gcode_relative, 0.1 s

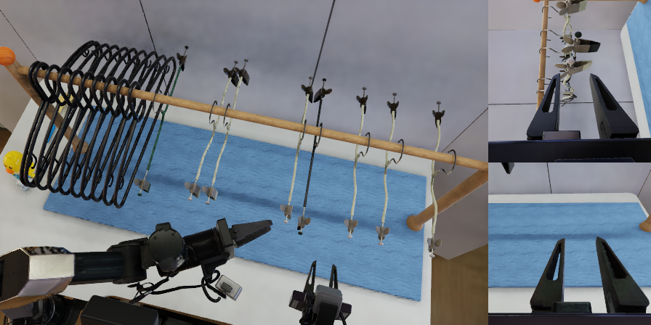R 215 -290 200, 97 0 -24, 0 -100 0, 34. L 246 -158 284, 53 -85 0, 0 0 -100, 34. Camera 51 -167 982, 41 10 -91, 24 -97 0

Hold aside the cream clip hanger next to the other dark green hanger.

T1 G91 G1 X0.0 Y0.0 Z0.0 A0.0 B0.0 C0.0 S34.2
T2 G91 G1 X2.3 Y-7.7 Z0.7 A0.0 B0.0 C0.0 S34.7
